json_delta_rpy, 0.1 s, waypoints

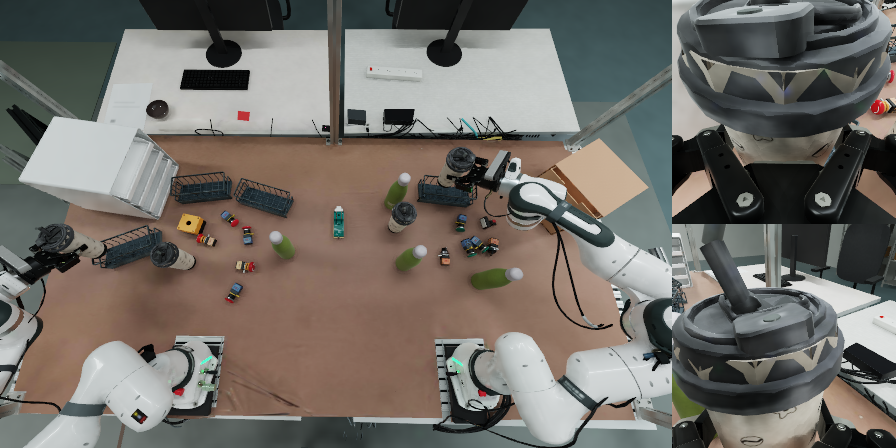R 700 -459 244, 53 74 -42, 81 -58 1, 78. L 415 897 231, 79 -45 -41, -49 -87 1, 78. Camera 181 -8 1168, 30 -1 -95, 0 -100 1

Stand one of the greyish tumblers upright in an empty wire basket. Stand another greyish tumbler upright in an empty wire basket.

{"right": {"position": {"x": 11.9, "y": 18.7, "z": -0.6}, "rotation": {"roll": 2.5, "pitch": -1.2, "yaw": -1.2}, "grip": 0.42}, "left": {"position": {"x": 6.7, "y": 4.4, "z": 13.3}, "rotation": {"roll": -0.8, "pitch": -2.2, "yaw": -1.0}, "grip": 0.44}}
